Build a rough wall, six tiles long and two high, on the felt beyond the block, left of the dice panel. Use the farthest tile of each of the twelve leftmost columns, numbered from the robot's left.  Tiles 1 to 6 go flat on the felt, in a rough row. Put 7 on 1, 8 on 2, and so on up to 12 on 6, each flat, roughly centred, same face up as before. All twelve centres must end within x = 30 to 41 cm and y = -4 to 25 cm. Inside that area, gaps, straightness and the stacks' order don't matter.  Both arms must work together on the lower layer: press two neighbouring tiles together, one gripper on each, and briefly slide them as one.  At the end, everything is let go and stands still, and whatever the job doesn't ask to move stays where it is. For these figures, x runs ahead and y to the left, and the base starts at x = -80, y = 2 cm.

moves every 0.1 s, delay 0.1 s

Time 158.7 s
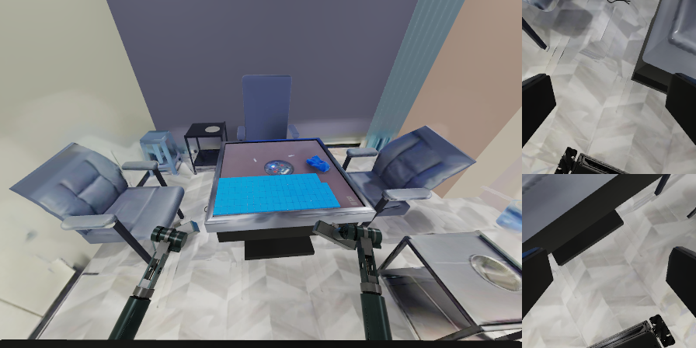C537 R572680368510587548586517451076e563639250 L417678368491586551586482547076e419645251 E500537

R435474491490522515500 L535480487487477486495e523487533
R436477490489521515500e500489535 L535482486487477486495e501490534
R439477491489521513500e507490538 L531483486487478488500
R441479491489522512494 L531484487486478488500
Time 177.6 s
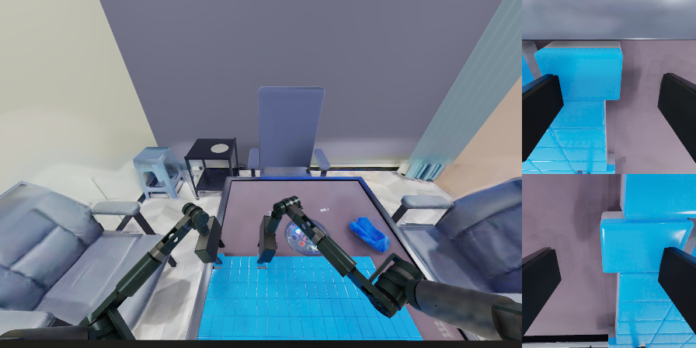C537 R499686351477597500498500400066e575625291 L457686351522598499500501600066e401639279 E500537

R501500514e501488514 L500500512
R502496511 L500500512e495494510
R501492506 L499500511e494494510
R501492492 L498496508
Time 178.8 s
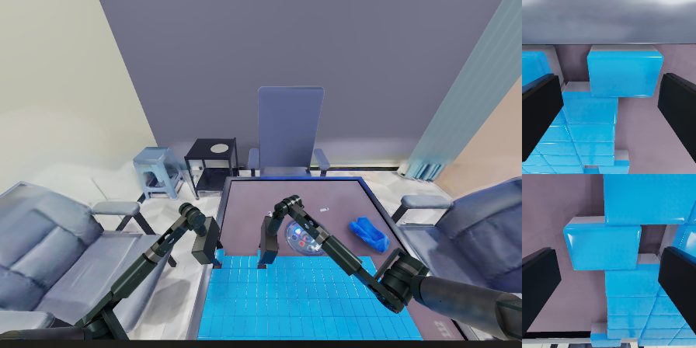C537 R500683348478597500499500400066e580625292 L455684348522598499500501600066e398639279 E500537

hold
R500502501 L500502504501500500500
R500505503500499499500 L500504509
R500508502 L500507506
R499509501 L500510502
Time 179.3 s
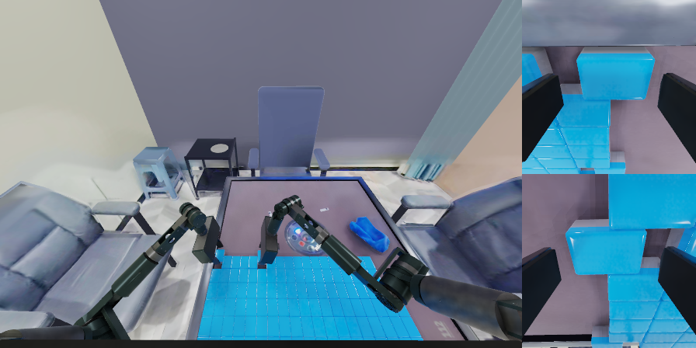C537 R500685349478598500499500400066e579625292 L455685350521598500500500600066e398639279 E500537

R500512500 L500512500
R500514500 L500514500
R500510499e504499503 L500510499
R500505499e505498504 L500505499
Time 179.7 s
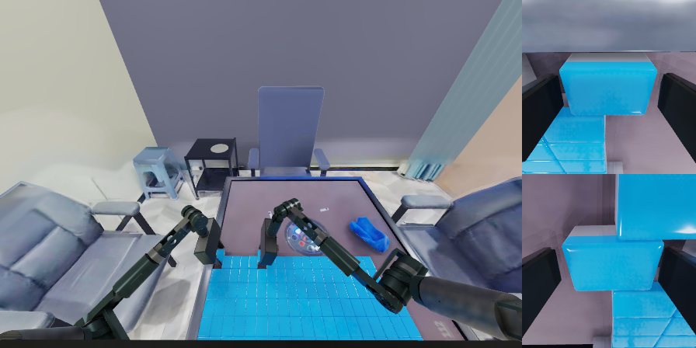C537 R500690349478598500499500400066e579625292 L455689350522598500500500600066e398639278 E500537

R501502501500500500480 L500502500500500500480
R501501500500500500480 L499501500500500500480
R500500500500500500492 L499500500500500500492
R500499500500500500495 L500499500500500500495
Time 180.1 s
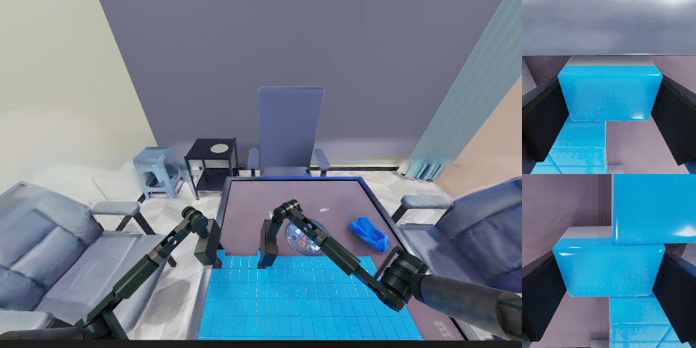C537 R500690349478598500499500400051e580625293 L455690350522598501500500600051e398639278 E500537

R500493500500500500495 L500493500500500500495
R500487500500500500495 L500487500500500500495
R500480501500500500505 L500483500500501500505
R500475501e504493509 L500480500
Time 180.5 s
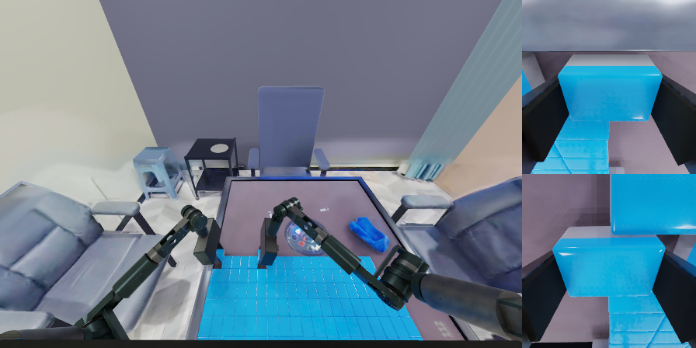C537 R500686348479598499500499400051e581624294 L455686349521598500500500600051e398639279 E500537

R506484509e507492510 L503487508
R513496517 L505496517
R524500529 L508499529
R531499539 L511499537501499500500
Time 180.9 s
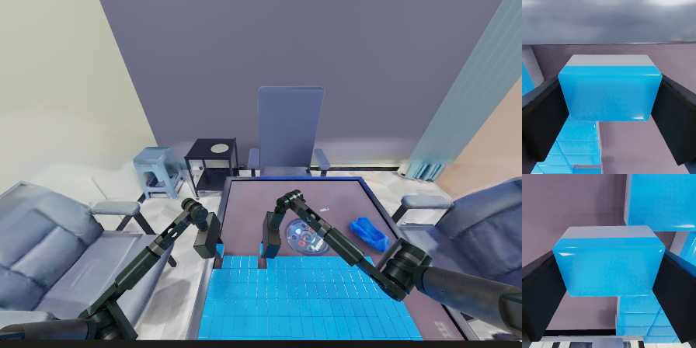C537 R504681353478598499500499400051e583621298 L456683355521598500500500600051e400636284 E500537

R534507543 L513503541
R533515543 L513508541
R527514532 L510508532
R519508522 L507507522
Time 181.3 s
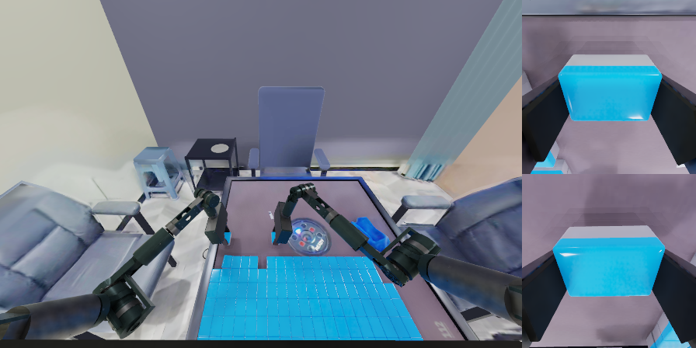C537 R517686370478598499499499400051e586616303 L461686371521598501499499600051e406628295 E500537

R509504511 L503504510e498490511
R502500503 L501500503e494495506
hold
hold
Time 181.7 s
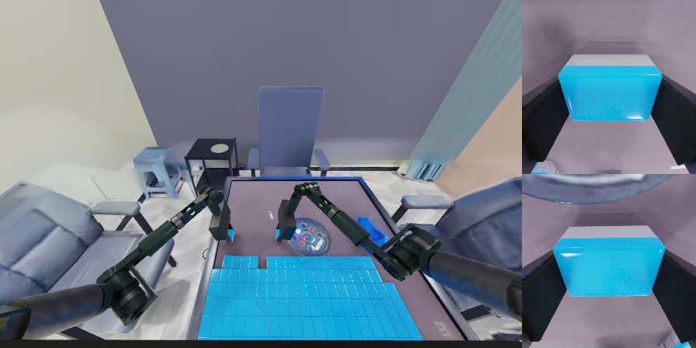C537 R521687374478598500499499400051e586614305 L463687374521598501500499600051e407624299 E500537

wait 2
R499506500 L500504500499500499500
R499511501 L500509500
R499510500 L500508500
R500506500 L500506500
